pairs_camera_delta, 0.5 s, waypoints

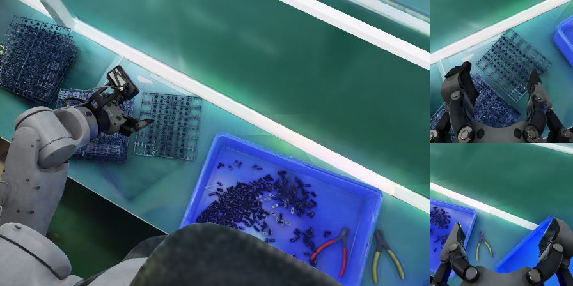R 555 162 659, 8 -65 76, 99 11 -1, 121. L -182 -85 862, 56 -31 77, 62 77 -14, 78. Camera 977, 0 -25 -97

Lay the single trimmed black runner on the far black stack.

L: position x=+26 y=+11 z=+59 rotation rx=-8.2 ry=-13.0 rz=+30.2 grip=-61
